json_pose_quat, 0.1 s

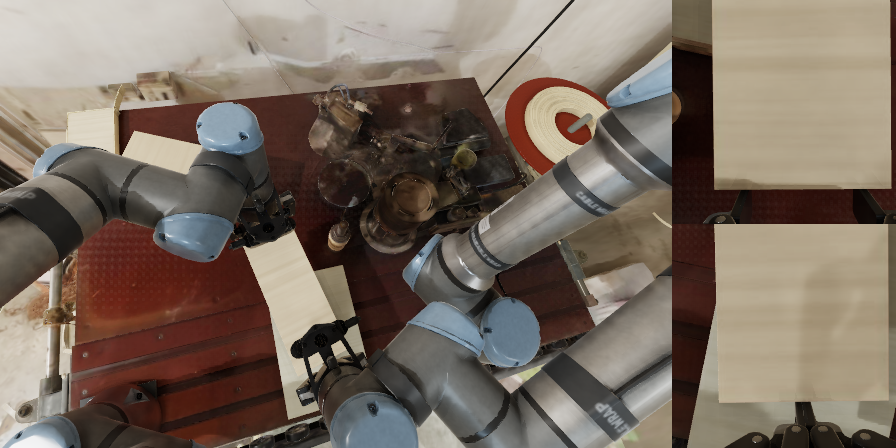R 13 -45 116, 12 3 -99, 22 -98 0, 0. L 307 23 108, -11 -3 -99, -22 98 0, 72. Camera 83 -1 748, 30 -19 -93, -24 -96 12
{"right": {"position": [0.013, -0.045, 0.116], "rotation": [0.007, -0.992, -0.110, -0.060], "gripper": 0.000}, "left": {"position": [0.307, 0.023, 0.108], "rotation": [0.058, 0.111, -0.992, 0.009], "gripper": 0.072}}

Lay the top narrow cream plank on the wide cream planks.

{"right": {"position": [-0.005, -0.045, 0.109], "rotation": [0.005, -0.995, -0.081, -0.064]}, "left": {"position": [0.282, 0.006, 0.100], "rotation": [0.067, 0.082, -0.994, 0.004], "gripper": 0.071}}
